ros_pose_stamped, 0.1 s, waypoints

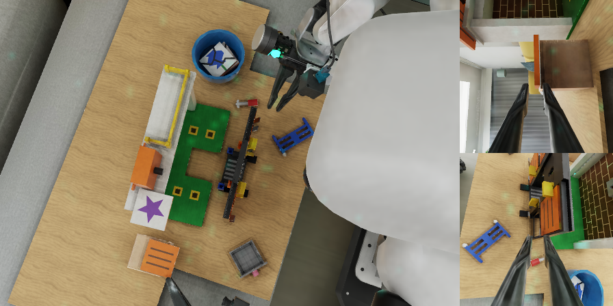R 209 -114 150, 19 73 -66, 93 8 35, 12. L 269 215 77, 75 -66 -2, -1 1 -100, 16. Camera 202 130 955, 6 -17 -98, -94 -34 0
right_pose: {position: {x: 0.2091, y: -0.1139, z: 0.1503}, orientation: {x: -0.563, y: -0.716, z: -0.378, w: 0.166}}
right_gripper: {position: 0.0122}
left_pose: {position: {x: 0.2689, y: 0.2147, z: 0.0769}, orientation: {x: -0.294, y: 0.651, z: -0.638, w: 0.288}}
left_gripper: {position: 0.0161}

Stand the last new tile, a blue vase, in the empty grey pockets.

right_pose: {position: {x: 0.2093, y: -0.1131, z: 0.1502}, orientation: {x: -0.562, y: -0.715, z: -0.383, w: 0.165}}
right_gripper: {position: 0.0121}
left_pose: {position: {x: 0.2718, y: 0.2126, z: 0.0768}, orientation: {x: -0.293, y: 0.653, z: -0.637, w: 0.287}}
left_gripper: {position: 0.0170}
